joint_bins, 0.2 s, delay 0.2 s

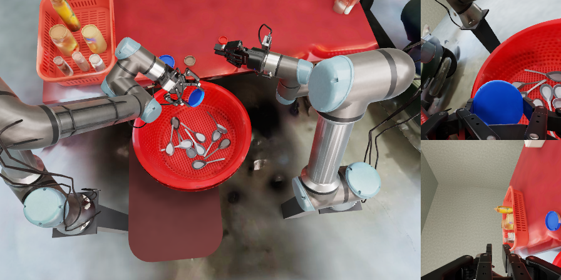R joints 97 -64 126 -233 -34 -102, 487 -84 277, 45 89 -9, 3 -12 -99, 19. L joints 40 -70 113 -160 -128 -84, 373 11 152, -25 -67 -70, -50 71 -49, 74. Camera -151 -7 1116, 34 -2 -94, -9 -100 -1

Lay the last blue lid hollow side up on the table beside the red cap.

133 136 131 91 137 130 57 126 139 131 61 129 77 96
